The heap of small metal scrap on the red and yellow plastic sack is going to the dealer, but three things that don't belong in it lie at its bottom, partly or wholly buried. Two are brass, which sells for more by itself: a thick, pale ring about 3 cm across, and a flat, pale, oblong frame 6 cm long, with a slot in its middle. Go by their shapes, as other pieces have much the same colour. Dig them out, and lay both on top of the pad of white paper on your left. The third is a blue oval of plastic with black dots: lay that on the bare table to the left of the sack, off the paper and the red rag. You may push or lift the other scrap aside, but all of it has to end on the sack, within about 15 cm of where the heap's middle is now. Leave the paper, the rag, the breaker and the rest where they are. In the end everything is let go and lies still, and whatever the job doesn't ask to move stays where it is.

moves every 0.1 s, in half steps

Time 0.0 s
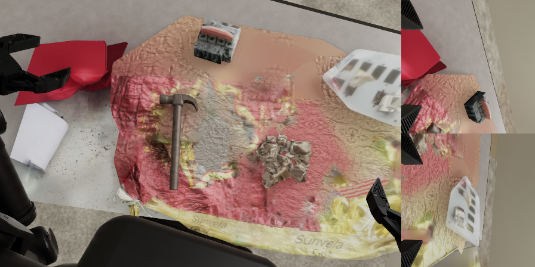C574 R603668273512557581599499486103e546658165 L425670344557559557571500429103e419663237

L507500502e501500502
L525500506499506498500e503500508
L553498514501512496500e508502518
L579498520501518496500e512502528
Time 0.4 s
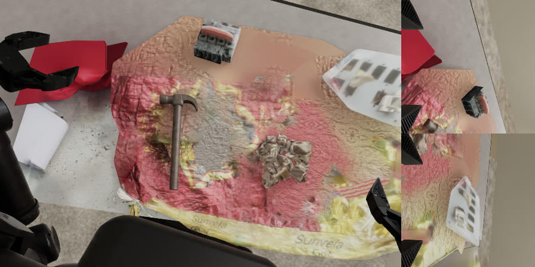C574 R603668273512557581599499486103e546658165 L432670346561558554567499425103e420663239

L605496523500524494500e516502535
L628492522500528494500e519500542
L647488518503534495500e522498547
L662486511503538495500e524496553
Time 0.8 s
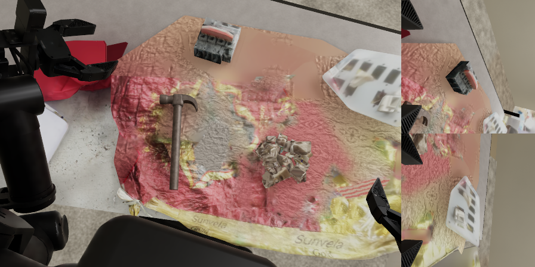C574 R603668273512557581599499486103e546658165 L458669349573555540550496413103e424663247

L673484500501540497500e528494558
L680482488502544499500e529490562
L681482473503546503500e532488563
L678486459503548508500e532484563
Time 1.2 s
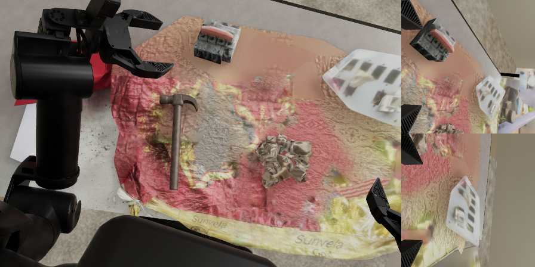C574 R603668273512557581599499486103e546658165 L493667345581556516521497402103e429662258

L671492444504548513500e532480563
L657500434508548516500e531478561
L641510425508546518500e530476557
L623520420508544523500e529474556
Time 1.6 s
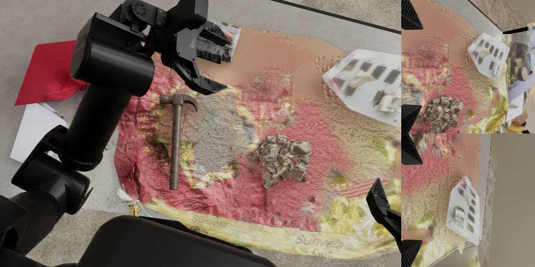C574 R603668273512557581599499486103e546658165 L523668331576565492489501401103e435658269

L601530419509542527500e527472554
L581540420512540528500e523470549
L558550428514538529500e521472544
L540556436514534529500e520472540
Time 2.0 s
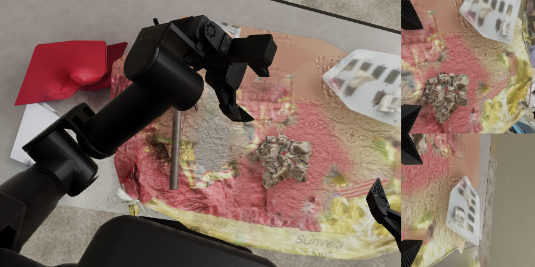C574 R603668273512557581599499486103e546658165 L538678315558579479462503408103e440652278

L522558446514530529500e517472538
L507558458514526529500e514472535
L496556470514522529500e513474532
L489552480513518525500e512476528
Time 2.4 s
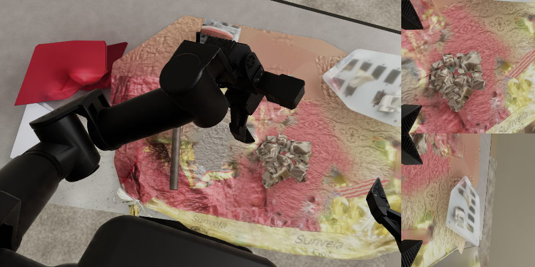C574 R603668273512557581599499486103e546658165 L540689306537590478446502416103e443648284

L485546488511514521500e508480523
L483536493510512518500e506484517
L486526496509508514500e504488513
L492516501505504509500e503492508
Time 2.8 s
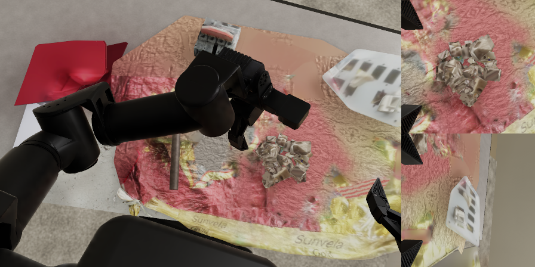C574 R603668273512557581599499486103e546658165 L537696304525595481440500420103e444645287

L497506503e501496504
L499500504
hold
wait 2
L505500496e501498502
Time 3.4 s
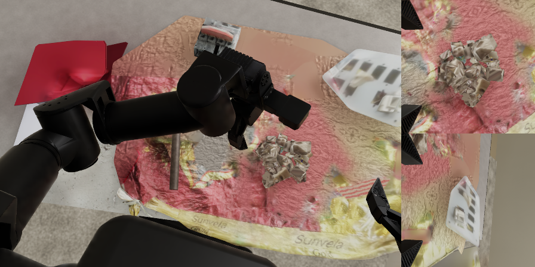C574 R603668273512557581599499486103e546658165 L537697304524595481439500420103e444644288

L520498489499502496500e508494506
L541496478496504493500e520486510
L556494471496504493500e530478515
L566492465497506492500e540470518
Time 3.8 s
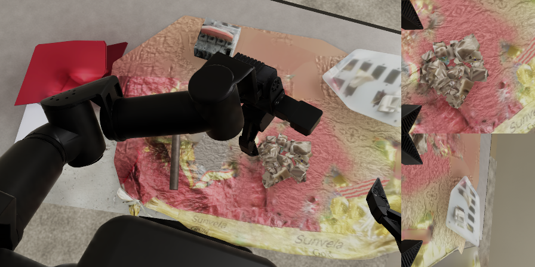C574 R603668273512557581599499486103e546658165 L545696299528593478437500422103e449641290

L569492460498506494500e547464520
L566494459499502496500e549458521
L561498460e551454521
L549502469501502502500e551452519
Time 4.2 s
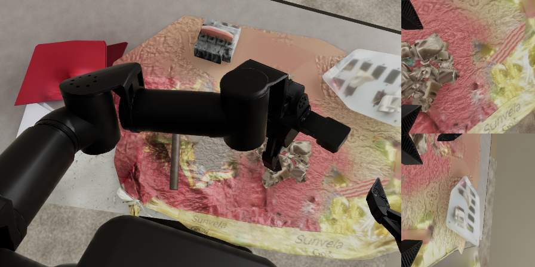C574 R603668273512557581599499486103e546658165 L558697289530592475436500423103e458634294

L537506477504500505500e548450516
L527508487506496506500e544452512
L516508492509496508500e539456510
L509508501509496508500e532462508
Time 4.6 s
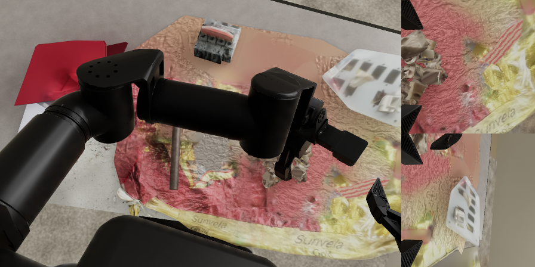C574 R603668273512557581599499486103e546658165 L563699286526594479438499421103e466625296

L505506503506498506500e523470505
L501504504e514482504
Le505492503
hold
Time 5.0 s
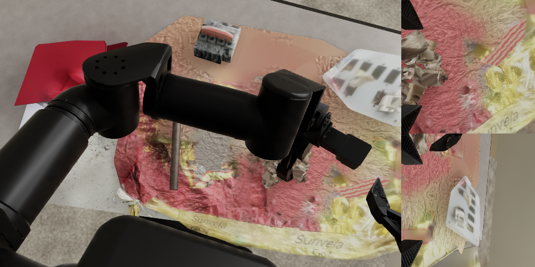C574 R603668273512557581599499486103e546658165 L563700286524595481439500421103e468622297

hold
hold
hold
L497488503500500500476
L493476504500500500476
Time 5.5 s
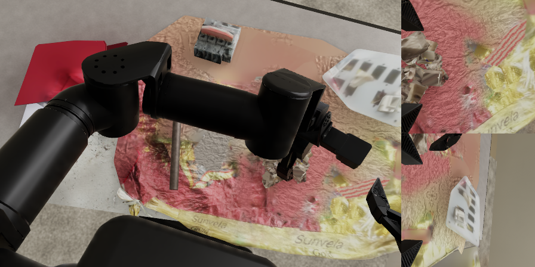C574 R603668273512557581599499486103e546658165 L562699287524595481439500421094e468621297

L495474504499498498460
L499480504499496496468
L499492503499494496460
L498500501497494499470
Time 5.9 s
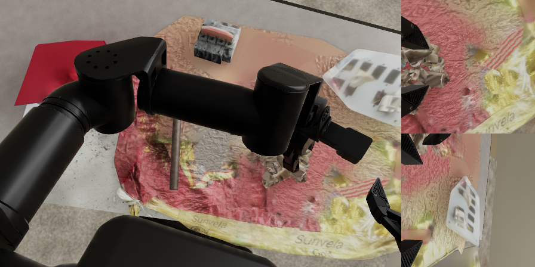C574 R603668273512557581599499486103e546658165 L562695288526595482441501419048e466621298

L499508496497496499460
L501510497497496497470
L499518498497494499468
L499524498497494499480
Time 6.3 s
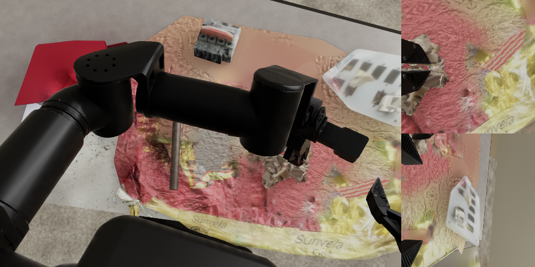C574 R603668273512557581599499486103e546658165 L562697288528594481443500418010e465623297

L501524502497494499491
L503522503497494497500
L507514515
L508508523
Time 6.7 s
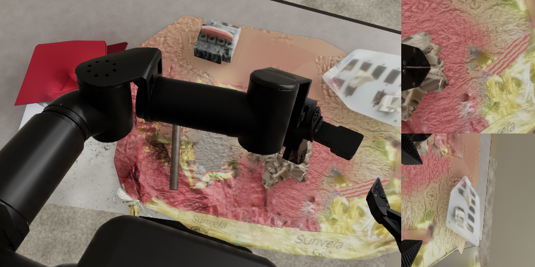C574 R603668273512557581599499486103e546658165 L563702289530593480446500416000e465625296

L508502523
L508498523
L510500524499502496500
L509500527
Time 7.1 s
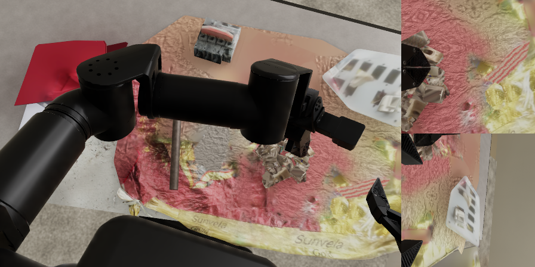C574 R603668273512557581599499486103e546658165 L565702293531593480446500416000e466624296

L508500529
L510498530
L511498526
L492490509501502502500
